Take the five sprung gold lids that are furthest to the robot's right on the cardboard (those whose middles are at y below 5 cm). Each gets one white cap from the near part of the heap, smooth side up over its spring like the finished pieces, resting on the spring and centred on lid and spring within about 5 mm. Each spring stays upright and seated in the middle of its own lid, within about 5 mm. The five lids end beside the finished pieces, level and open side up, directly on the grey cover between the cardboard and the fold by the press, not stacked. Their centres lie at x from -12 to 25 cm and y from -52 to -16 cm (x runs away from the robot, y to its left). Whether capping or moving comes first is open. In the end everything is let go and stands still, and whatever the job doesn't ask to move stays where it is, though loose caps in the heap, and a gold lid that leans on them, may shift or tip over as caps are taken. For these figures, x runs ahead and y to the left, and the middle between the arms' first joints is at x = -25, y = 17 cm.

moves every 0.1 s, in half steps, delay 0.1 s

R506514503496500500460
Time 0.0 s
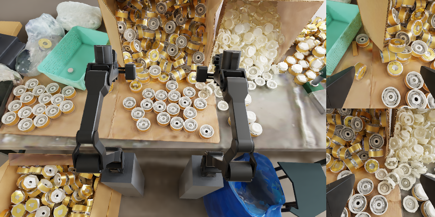C561 R558663389503563578600501495086 L452666393501566575600501498086

R513526505492500497460
R529562509480502496460
R541586510471502493472
R554616504462502494494
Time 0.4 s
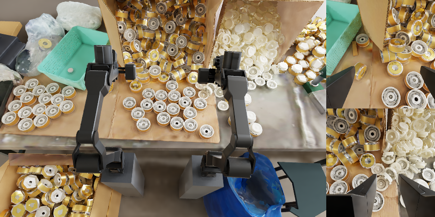C561 R562672390505570571600499494026 L452666393501566575600501498086

R561628494458502496500
R562634483458502499500
R557628474458500501500
R548612467463500506500
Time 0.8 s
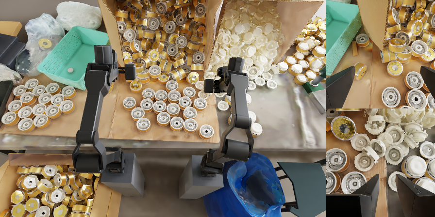C561 R574697388508587549600495494021 L452666393501566575600501498086

R538592468469498507500
R523562476481500506500
R514538483488500503500
R507518491494500501500
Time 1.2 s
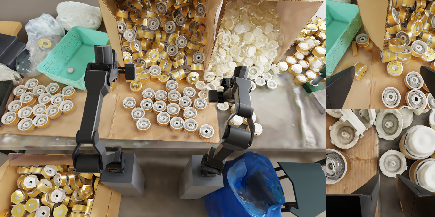C561 R580714382504595532600497495021 L452666393501566575600501498086

R502508496
hold
hold
hold
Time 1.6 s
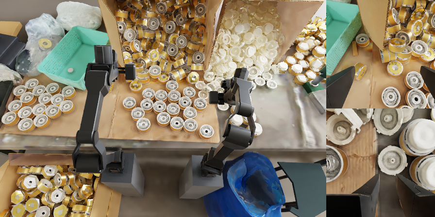C561 R581715381504595530600498495021 L452666393501566575600501498086

hold
R499508506 L512498501505500494492
R499520510 L524494503509502489492
R496544518 L556486504519504474500
R493564525500500498500 L580478505524506460500
R491566525 L605472493528510447500
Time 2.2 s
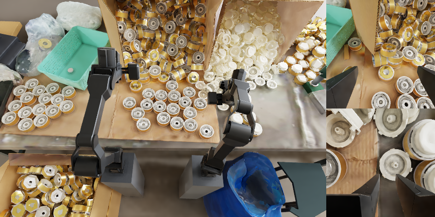C561 R580721383503595530600498495021 L460665394509559580599489496078

R494560519 L614468484529514439500
R497546510 L616466466525520432500
R500536502 L613466456520524430500
R500520500 L605464439513530431500
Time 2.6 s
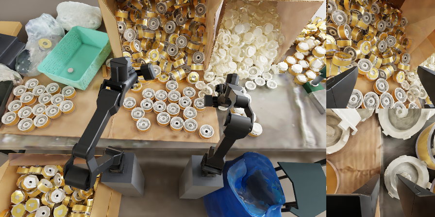C561 R579732386504595530600497495021 L483659390538533587585451482078

R502512500 L598466426509532431500
R502504500500500498484 L584466412505536432500
R500504498500500500484 L579468404501542432500
R502494500500500496495 L562470394495548433500
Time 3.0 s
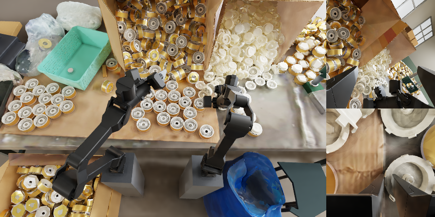C561 R578734386503595531600498496008 L502652375565503576547419463078

R510492499501502494500 L553472385493552435500
R504484498 L535478377488556440500
R500476498 L524482372486558442500
R496444502502502502506 L509486378483558450500
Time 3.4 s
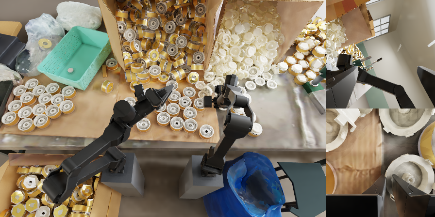C561 R579733386505595530600496496006 L512646351582473550493408462078

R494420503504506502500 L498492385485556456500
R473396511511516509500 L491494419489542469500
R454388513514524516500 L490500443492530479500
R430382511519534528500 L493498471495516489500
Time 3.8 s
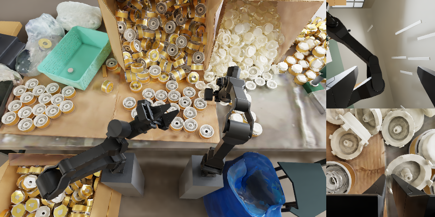C561 R575716388503594534599501488002 L512644331585453525457412480078

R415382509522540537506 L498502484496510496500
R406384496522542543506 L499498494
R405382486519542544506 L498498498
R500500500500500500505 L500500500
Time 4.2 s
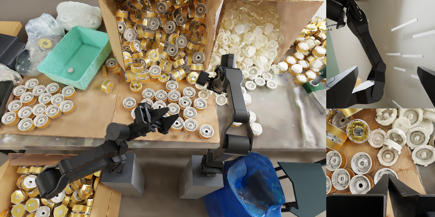C561 R559692389493588547589527463000 L511644328585451521454413484078

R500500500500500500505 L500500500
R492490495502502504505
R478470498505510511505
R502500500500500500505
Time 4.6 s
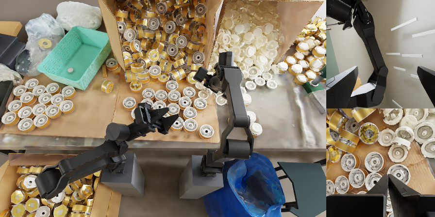C561 R556689388490587548586532460000 L511644328585451520453413484078

R500502500500500498505
R500502500500500500505
R500500498500500500505
R502498500500500500505
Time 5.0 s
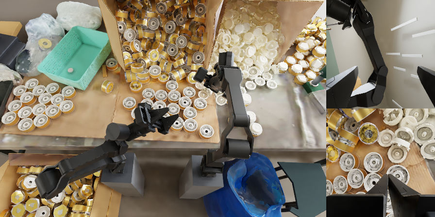C561 R556690388491587548587531461000 L511644328585451520453413484078

R500500500500500500505
R498500500500500500505
R500502500500500500505
R500500500500500500505
R500500500500500500505
R500500500500500500505
R506504501501494494521
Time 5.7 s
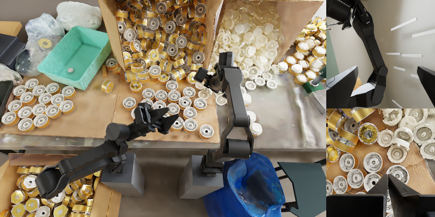C561 R556690388491587548587531461000 L511644328585451520453413484078

R512508503503488490521
R523520507507470477510
R531528507510456467500
R541536508511444455500
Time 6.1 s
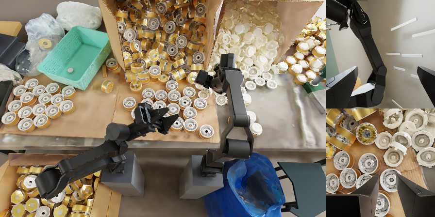C561 R559692389493586550594523474022 L511644328585451520453413484078

R548538507512440449500
R550540503510436445500
R550540499508438445500
R549540497506438442500
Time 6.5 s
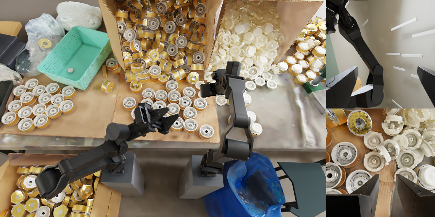C561 R568700390498583555598490518022 L511644328585451520453413484078

R549540493506440440500
R547538489502440440500
R548538487500442440500
R538530488499454450500
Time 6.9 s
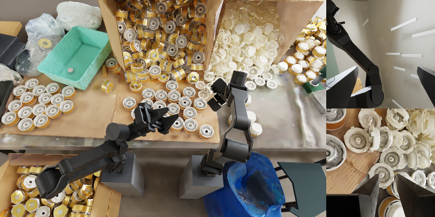C561 R578708388506580559571455554022 L511644328585451520453413484078

R527524489500464460500
R517516492499478476500
R513510493498484484500
R504504498499492494500
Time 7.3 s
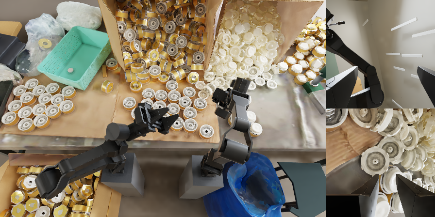C561 R583712386511578562543441568022 L511644328585451520453413484078

R500502500
hold
hold
hold
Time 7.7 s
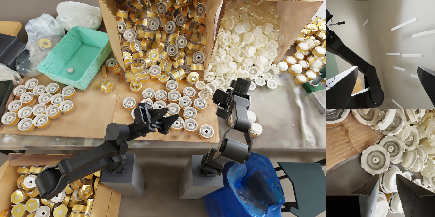C561 R584713386511578561540440569022 L511644328585451520453413484078

R499508508504500502500 L501502508498498500500
R500516516505500507500 L502500516498496498500
R502532534511496513500 L506506539496490498500
R507546547512496515500 L510512559494486497500
R509546547513496513500 L507514565494486495500
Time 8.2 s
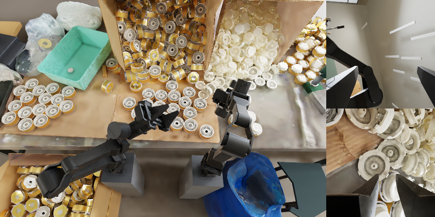C561 R584717391505575565543439567022 L512644333583449525452414483078

R510544541509496511500 L503516563494488495500
R509532527505498507500 L501514546496492498500
R510524519 L501510530498494498500
R509512511 L500504514
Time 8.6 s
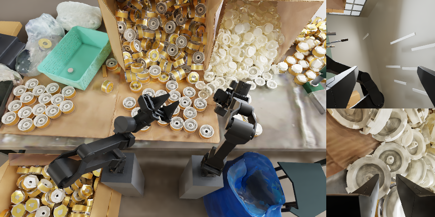C561 R586725397499572569546439564022 L513648345580450534452414483078

R506508505 L499502506
R500502502500500500484
R498502500500500500484
hold
